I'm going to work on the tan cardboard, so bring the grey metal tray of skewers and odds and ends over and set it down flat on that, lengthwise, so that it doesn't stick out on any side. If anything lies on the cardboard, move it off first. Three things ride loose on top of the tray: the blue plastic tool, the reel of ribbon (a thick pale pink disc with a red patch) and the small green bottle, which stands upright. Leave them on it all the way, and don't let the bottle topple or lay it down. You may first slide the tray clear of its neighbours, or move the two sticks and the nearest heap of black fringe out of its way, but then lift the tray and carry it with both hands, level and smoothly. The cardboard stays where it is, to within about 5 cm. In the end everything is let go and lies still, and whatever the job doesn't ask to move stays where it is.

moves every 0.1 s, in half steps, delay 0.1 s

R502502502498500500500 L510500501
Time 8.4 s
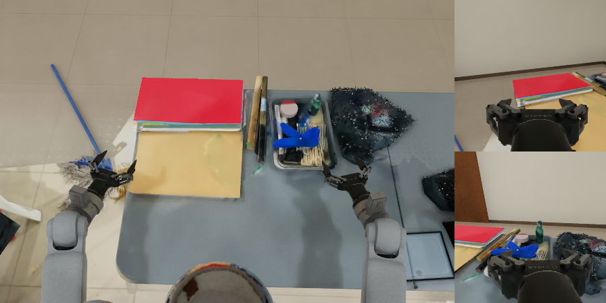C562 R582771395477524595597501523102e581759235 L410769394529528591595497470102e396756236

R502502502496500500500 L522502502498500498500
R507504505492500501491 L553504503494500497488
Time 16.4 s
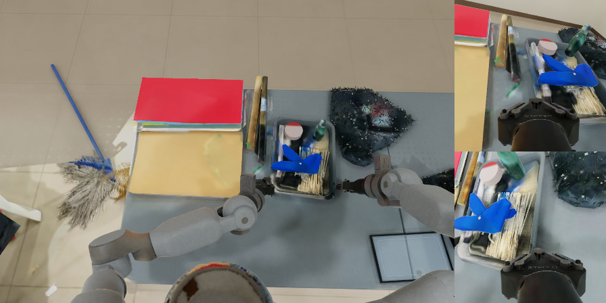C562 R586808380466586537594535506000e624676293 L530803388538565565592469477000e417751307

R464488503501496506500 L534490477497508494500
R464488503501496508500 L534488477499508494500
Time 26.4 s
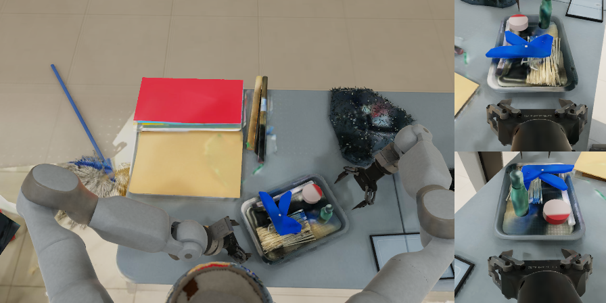C562 R587804371445579473456500590101e609700312 L509801334554581523542497409101e391695331

R465524489497500508500 L526526520503498494500
R463514489499500508500 L524518518
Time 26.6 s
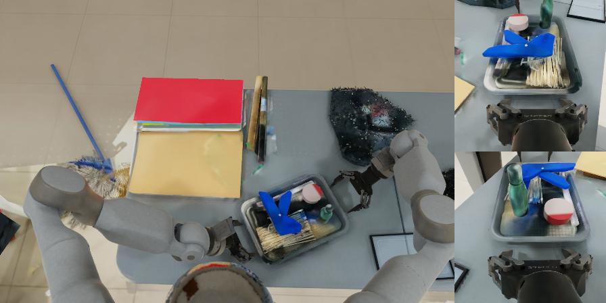C562 R584810370442576472457500590101e608706312 L512806335557579524542497409101e394699332

R469504491 L522508518504500498500e508522499
R473500488 L522500518504500496500e504520496
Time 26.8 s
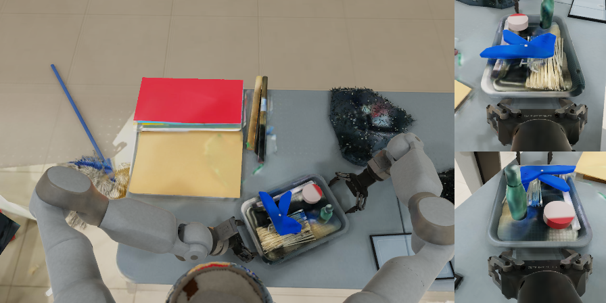C562 R580811369440575472457499590101e608707311 L515807336558578524542497409101e396701333

R477498488 L518498517
R473498490 L520492518504498496500
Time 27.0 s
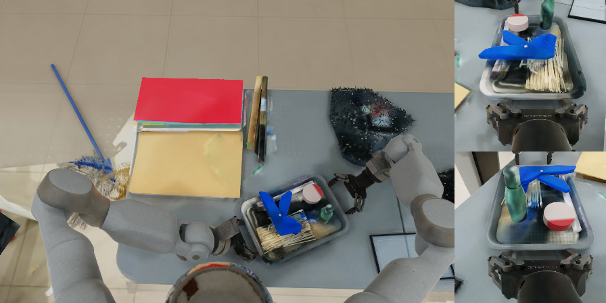C562 R580811368440575473459500591102e610707309 L516808337558578524542497409101e396703332

R475498494 L520488516504498496500
R478498496e497492508 L518486517504498496500
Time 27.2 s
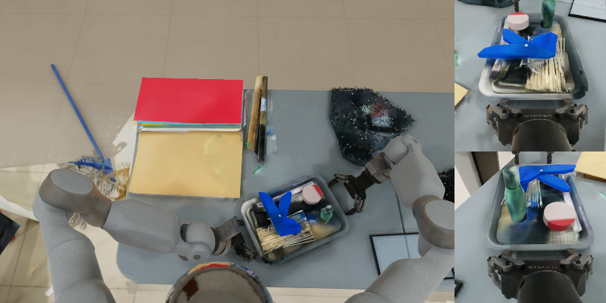C562 R579811368441576473459500591102e611706309 L516809336558578524542497409102e396704332

R478498496e495492508 L516484519504500496500
R478498498 L516482521504500496500
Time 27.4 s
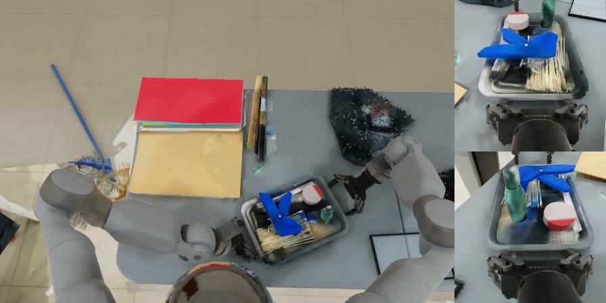C562 R579811367440576473459500591102e611705309 L516809336558578524542497409102e397704332

R476496498 L516482521506498495500
R476496498 L516482521506498495500
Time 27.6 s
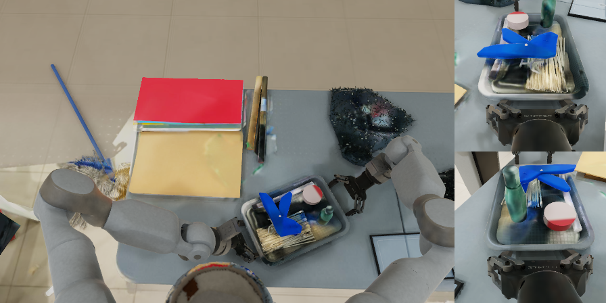C562 R580811367441576473459500591102e611705309 L516810336558578524542496409102e397704332

R476498498 L516482519506498495500
R478498498 L516482519504500496500
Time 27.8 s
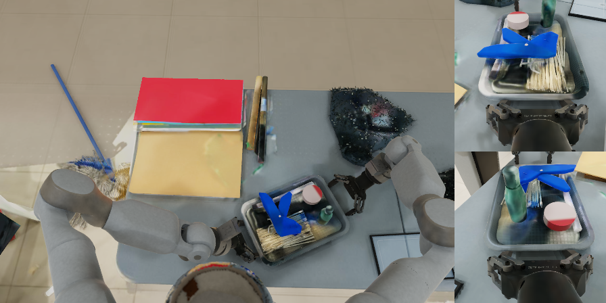C562 R579811367441576473459500591102e611705309 L516810336557578524542497409102e397704332

R478498498 L516482519504500496500
R476498498 L516482521506498495500
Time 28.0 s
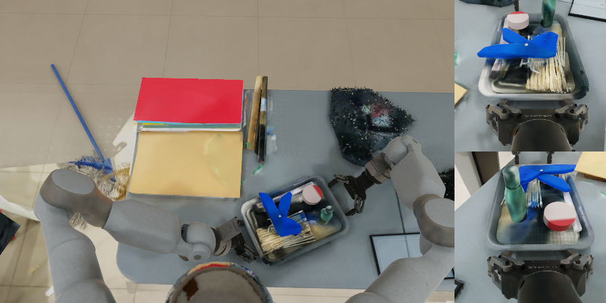C562 R579811367441576473459500591102e611705309 L516810336557578524542497409102e397704332

R476498498 L516482521506498495500
R476498498 L516482519505500493500
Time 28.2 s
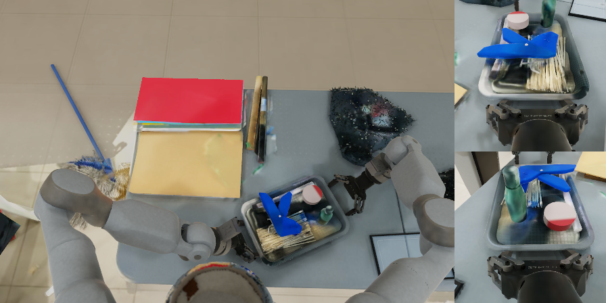C562 R579811367441576473459500591102e611705309 L516810336557578524542497409102e397704332

R478492498 L516476519503500494500
R478486498 L516470519504498496500
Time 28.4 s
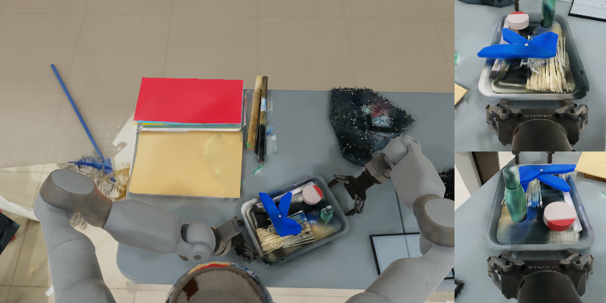C562 R579811367441576473459500591102e611704309 L516810336558578524542497409102e397704332

R478472498 L516456521506498495500
R478460500 L518442520505498493500
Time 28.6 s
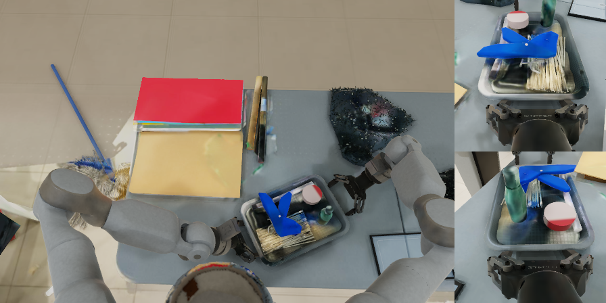C562 R579810367441576473459500591102e611704309 L516809336557579523542496409102e396703332

R478444500 L518426522505498493500
R478434500 L516416523506500495500
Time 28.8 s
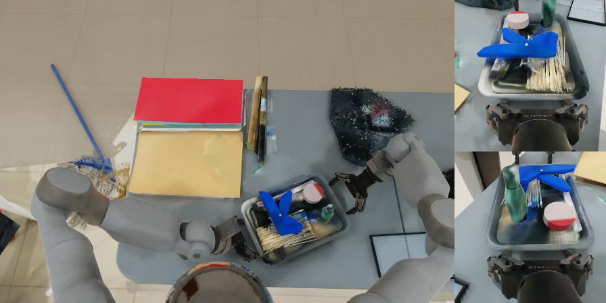C562 R579806367441576473459501591102e613701307 L516804336558578523542496409102e395701332

R478428502 L518410522506500495500
R476428502500496504500 L518412520505498493500e479476494
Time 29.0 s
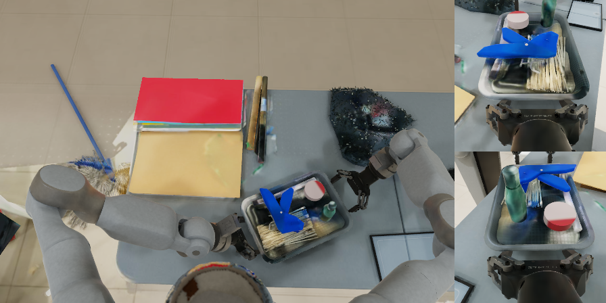C562 R579799367441576473459501591102e615698306 L516798336557579523542496409102e393698332

R476438500500496504500 L516424521507498493500e483480493
R476448500501496506500 L516434521507498493500
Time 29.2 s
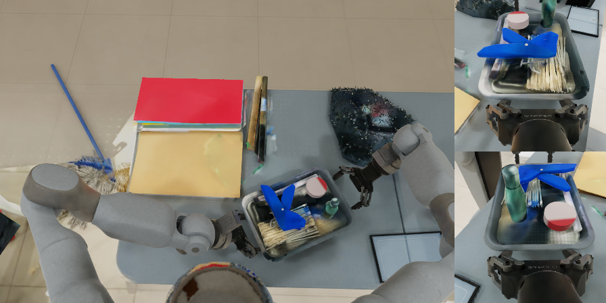C562 R580793367441576473459501591102e617695304 L516792336557579523542496409102e392695332

R476464500501496506500e502472504 L516448521506500495500
R476474502e499474508 L516458521506500495500
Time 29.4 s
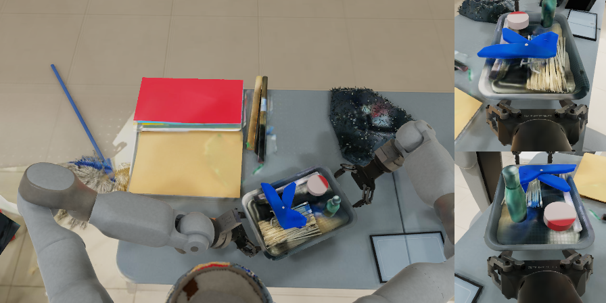C562 R580789367441576473459501591102e618693303 L516788336557578523542496409102e391693331

R476484500 L516468519505498493500
R474490500 L516476517505498493500
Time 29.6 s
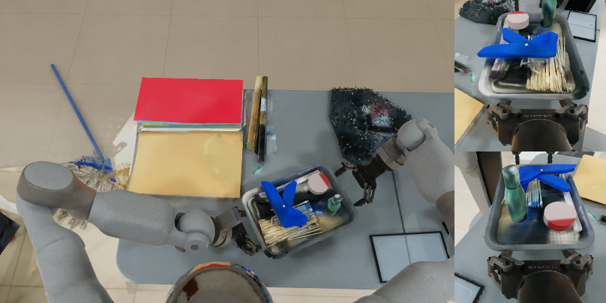C562 R580788367441576473459501591102e618690304 L516786336557578524542497409102e391692331

R476494498 L516478517506498495500e504490504
R476494498 L516478519506498495500e504490504
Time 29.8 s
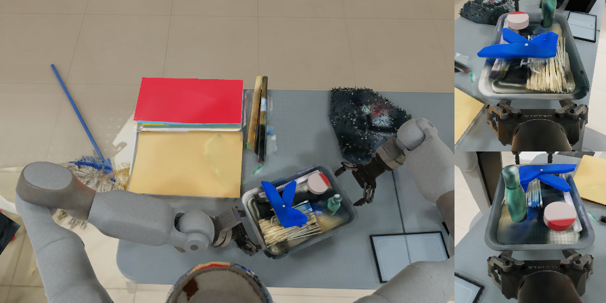C562 R580787367441576473459501591102e618690304 L516786336557578524542497409102e391692331

R476494500 L516480519505500493500
R476494500 L516480519505500493500
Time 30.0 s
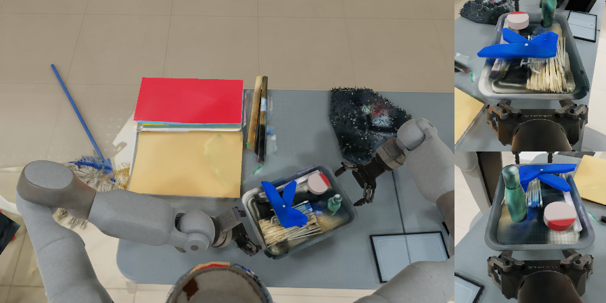C562 R580787367441576473459501591102e618690304 L516786336557578524542497409102e391692332

R476494500 L516480519505498493500
R476494500 L516480519504498496500
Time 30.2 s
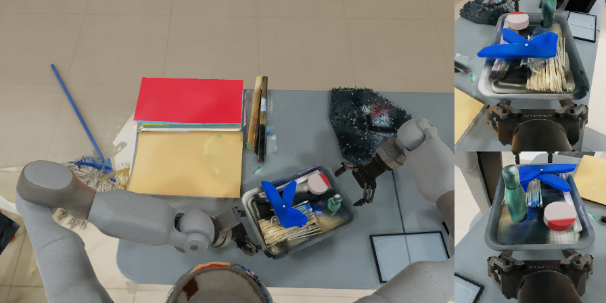C562 R580787367441576473459501591102e618690304 L516786336557578524542497409102e391692332

R476494500 L516480519504498496500
R476494500 L516478521505500493500
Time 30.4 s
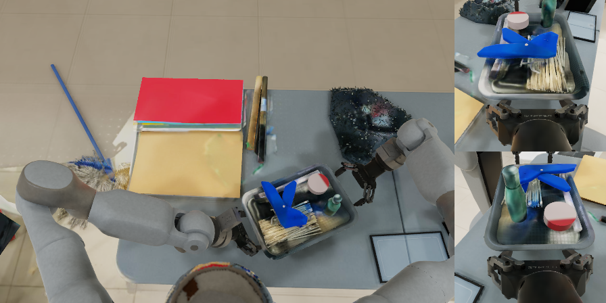C562 R580787367441576473458501591102e618690304 L516786336557578523542496409102e391692332

R476494500 L514478521505500493500
R476494500 L514480521506498495500
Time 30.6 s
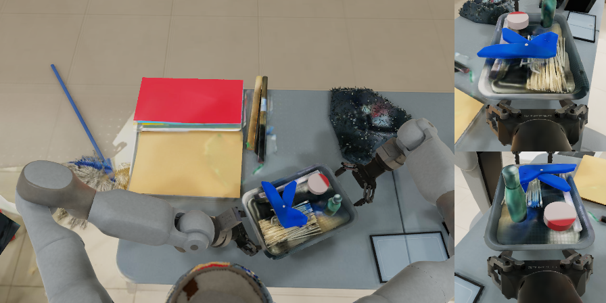C562 R580787367441576473458501591102e618690304 L516786336558578523542496409102e391691332

R476494500 L516480521506498495500
R476494500 L516480521506498495500
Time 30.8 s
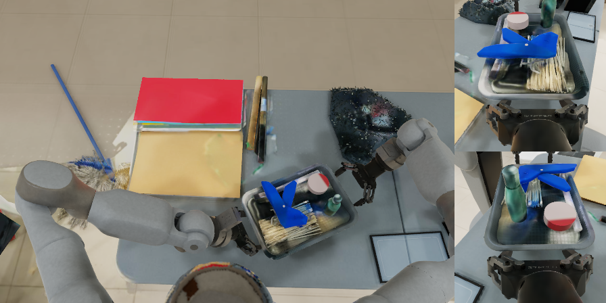C562 R580787367441576473458501591102e618690304 L516786336558578523542496409102e391691332

R476494500 L516480521506498495500
R470494503 L508480525505500493500
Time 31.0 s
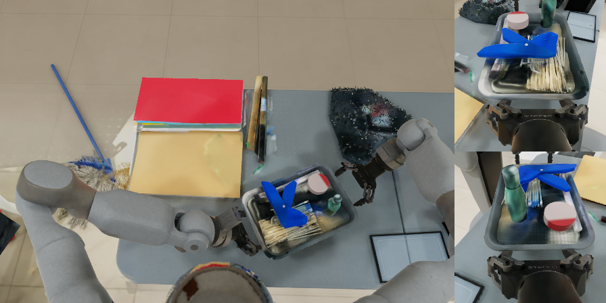C562 R580787367441576473458501591102e618690304 L516786336557579523542496409102e391691332

R464494505500500504500 L503480530505500493500
R449492513 L485482539506502495500
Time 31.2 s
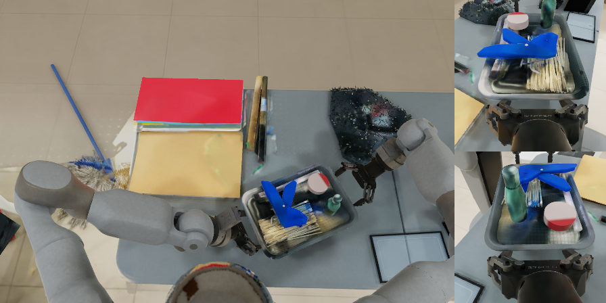C562 R579788367441576473459501591103e618690304 L516785337558578523541496409102e390691331

R437492518501502506500 L472482549506504495500
R420490527501504506500 L453484560506506497500
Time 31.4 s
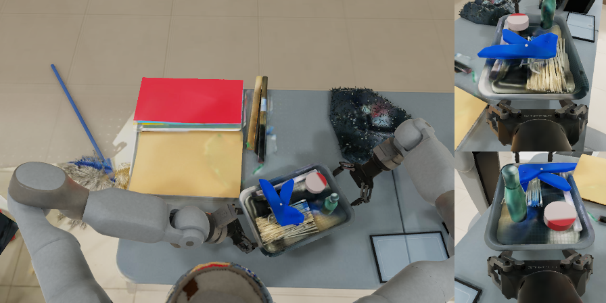C562 R577788368441576474461501592103e618690304 L513785339559578522540496408102e387689329

R410492530500504504500e480488528 L442486565506506497500e451458464
R395490537502506504500e477488532 L428486575504508496500
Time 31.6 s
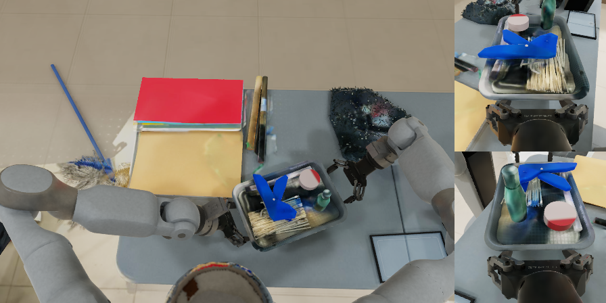C562 R571788371440576476464501593103e617690306 L506785344559578521537497407102e381686326

R391488538500508504500 L421486577504510496500
R385488538501508506500 L417486580504510498500
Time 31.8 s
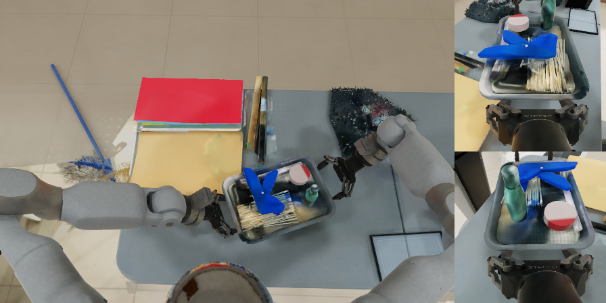C562 R563788375439576478467501595103e615689308 L498785350560578518534496406102e376681321

R385486538503508506500 L417488580504510496500
R385484540503508506500 L417488580504510496500
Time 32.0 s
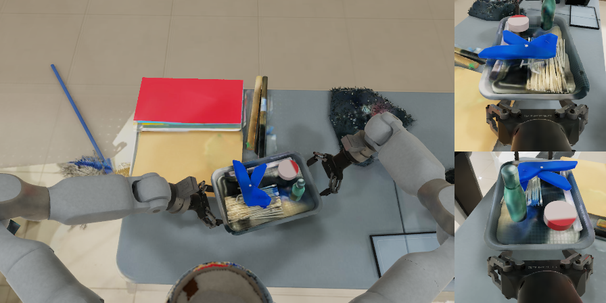C562 R555789378439577481472502596103e612689311 L488785357561578516529496404102e372679317

R383482541503508508500 L415490578504510498500
R383482541503508506500 L417488580504510498500e482508478
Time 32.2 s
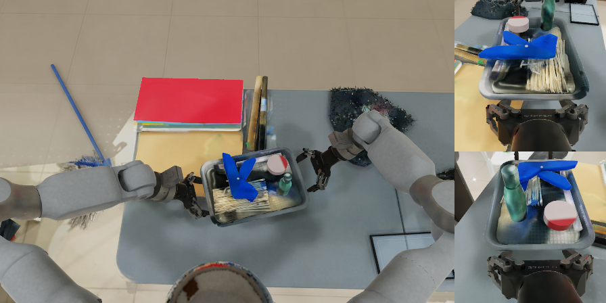C562 R546789382438576484476501597103e610689314 L478785364562577513525496403102e369677313

R383484539501508506500 L417488578504512498500e486514483
R383484541503508506500 L417488580504510496500
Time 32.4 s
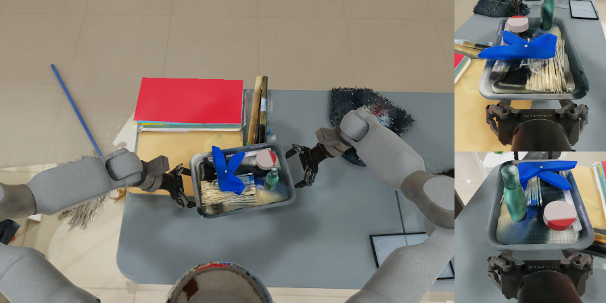C562 R537789386437577486480501598103e607690317 L469785370562578510521497402102e367678311

R385484540503508506500 L419486580504510496500
R383482539501508506500 L419488578504512498500
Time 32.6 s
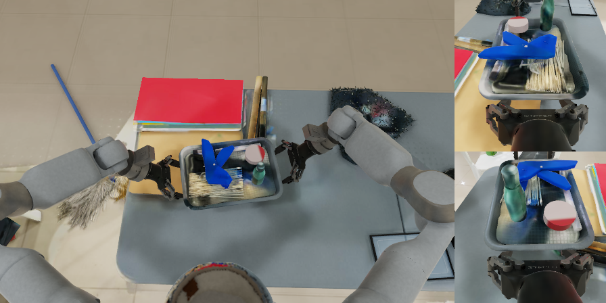C562 R528789391437577489484501599103e603691321 L459785377563577508517497401102e367678311

R385482536501510506500e454524530 L419490578504512498500
R383482539503510506500e454526528 L419492578502512498500
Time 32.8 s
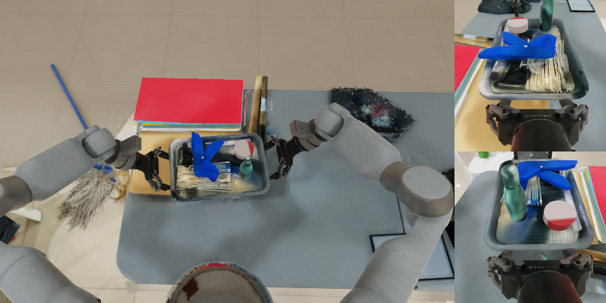C562 R519789394436577492489501599103e599692324 L449785384564577505512497401102e368679313

R383482539503510508500 L419492578502512498500e529532534
R391488536503508506500 L428494575504510498500e531540533
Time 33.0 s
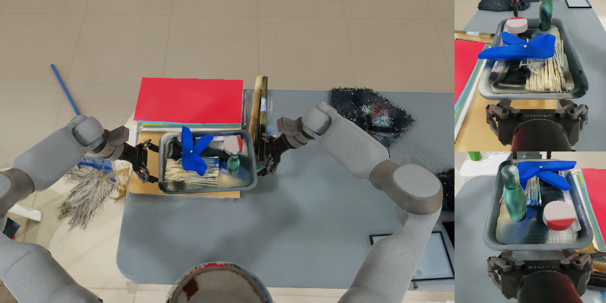C562 R512789397436577494492501600103e596694326 L442785389564577502508496400102e370679315

R396492531503506506500 L436500568504508498500
R418504523501504506500 L455512554504506498500
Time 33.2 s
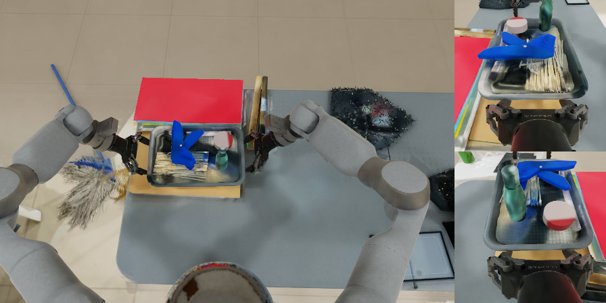C562 R501790402436577498497500600103e590696329 L432786397564577499503496400102e374685319

R431510516501504506500 L470520545504504498500
R453524510 L490532525
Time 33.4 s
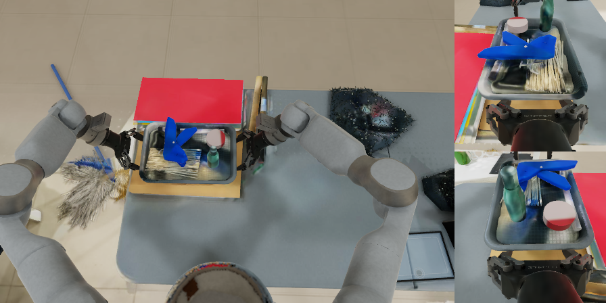C562 R496792404436576499499500600103e585698331 L426789401563577498501497400102e378688323

R464532505501500506500 L501540516
R472536500501498506500e476540500 L511542509
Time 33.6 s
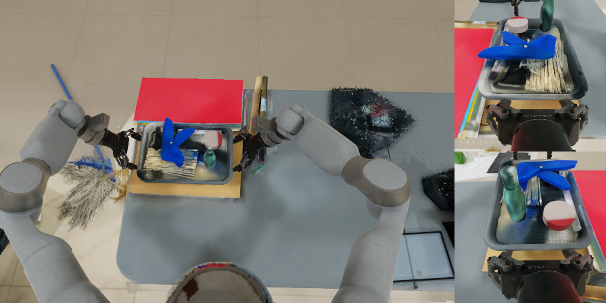C562 R494797405435576500500500600103e582701332 L424793403563577498501497400102e382692325

R476536500e478540498 L515540509
R474520500501498506500 L513528509
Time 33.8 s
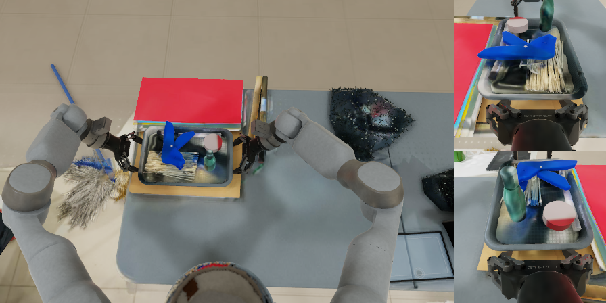C562 R494802405436576500500500600103e581705332 L424799403563577498500497400102e384696326

R474508500 L511516509
R476504498 L513508509
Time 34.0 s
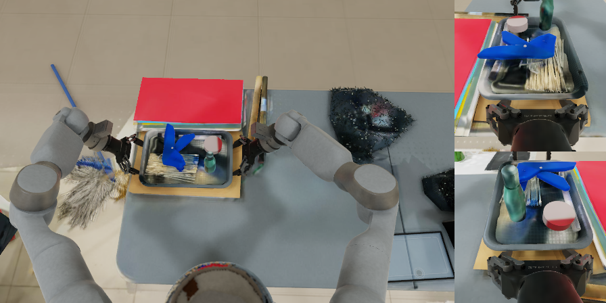C562 R494805405435576500501500600103e579707332 L424802403563578498501497400102e386699327

R478504496 L515504509
R478498496 L515498509
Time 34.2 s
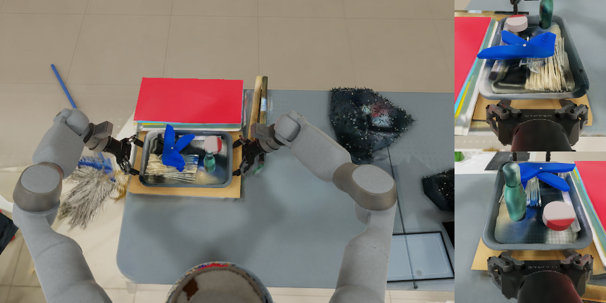C562 R493806406435576500500500600103e578708332 L424804403563578498501497400102e387700328

R480494496 L515494509
R482494496 L515492507
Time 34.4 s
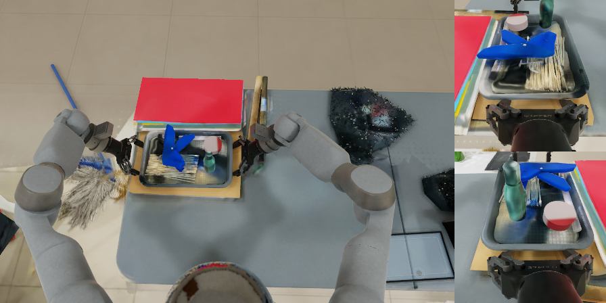C562 R493807406435576500500500600103e578708332 L424804403563578498501497400102e387700328

R482494496 L515492507
R482492496 L515492507
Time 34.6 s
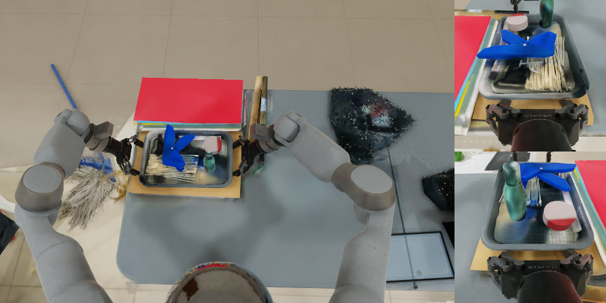C562 R493807406435576500500500600103e578708332 L424804403563577498501497400102e387700328

R482492496 L515492507
R482492496 L514492505
R482492496 L514492505
R490492495 L507492505
R497492494 L499492506
R508490495500498500500 L487492507500500500500
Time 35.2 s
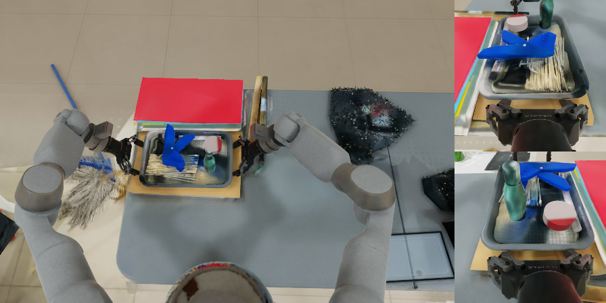C562 R493807406434575500500500600103e578708332 L424804403564577498500497400102e388701328

R518492496 L476494506
R530484499501500492500 L466486505501500508500
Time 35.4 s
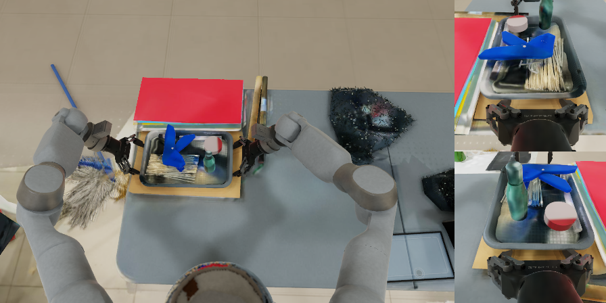C562 R494806405434575500499500600103e579708331 L423803403564577498500497400102e388701328

R542480500501500488500 L454482502501498514500
R542460496501500486500 L454464498501498514500
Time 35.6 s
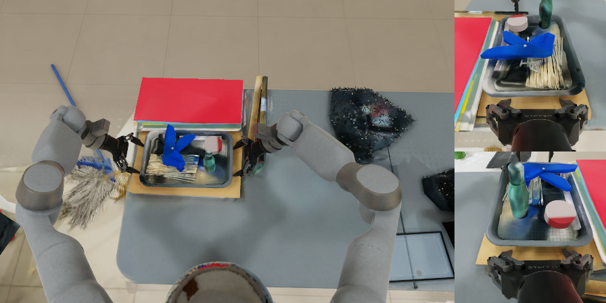C562 R497804405437577500499499600103e581706331 L420801404562579498500498400102e387699328

R543452490499500486500 L457456488499500514500
R534430481499498490500 L466434481499500512500
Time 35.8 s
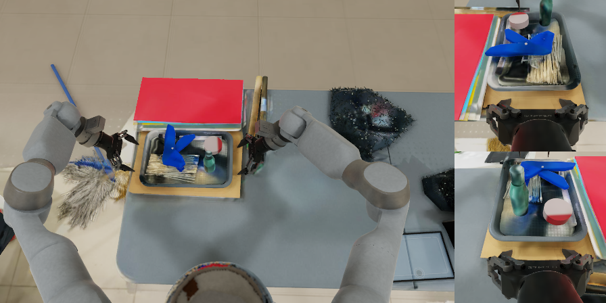C562 R501800404441580500500500600103e585701331 L415797404558582499500498400102e383693326

R532418475501500490500 L469422473501500510500
R526420476501500492500e548462478 L476426474501500506500
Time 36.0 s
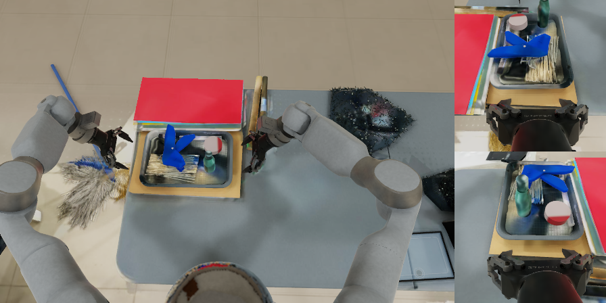C562 R504793402444583500500500600103e589696330 L412789402554584499501498400102e378686323

R522432478499498494500e536472481 L482440474499500506500
R513454485 L484462479
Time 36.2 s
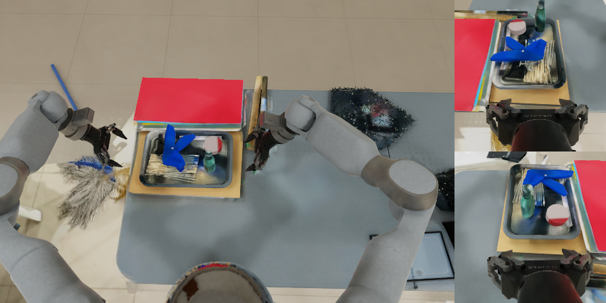C562 R507785400446584500499500600103e593692328 L410781400552585500501499400102e374681319

R509470493 L487476487
R508488495 L489496491
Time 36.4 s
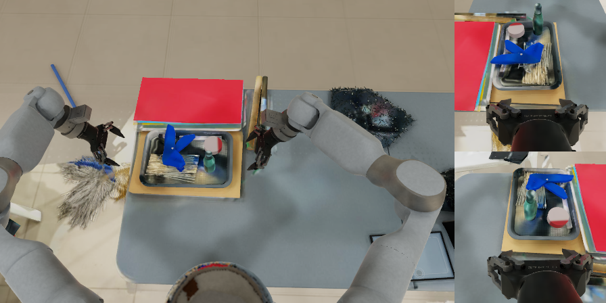C562 R508781399446584500499500600103e595690327 L409777399552586499500499400102e372678317

R506496497 L492502497
R504500500 L492504497
